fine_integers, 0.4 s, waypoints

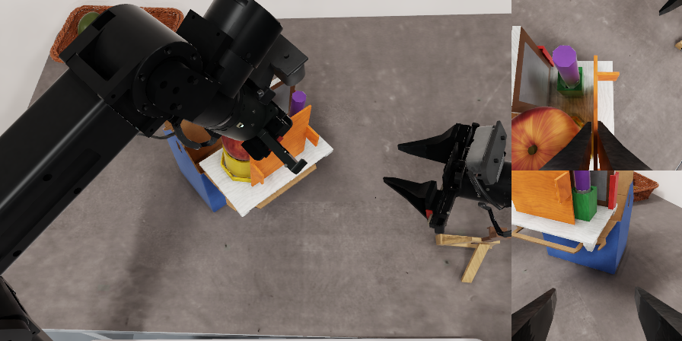R 293 -179 205, 46 80 -38, 87 -50 -1, 59. L 298 1 290, 35 -39 -85, -79 -61 -4, 3. Camera -1 1 710, 50 5 -87, 0 -100 -5
29327,-17888,20472,-19263,-11052,-12889,5932,29760,68,29032,25440,-12610,7491,295

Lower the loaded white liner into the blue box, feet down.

29337,-17879,20457,-19269,-11067,-12876,5961,31934,1658,29317,25322,-12766,7682,0
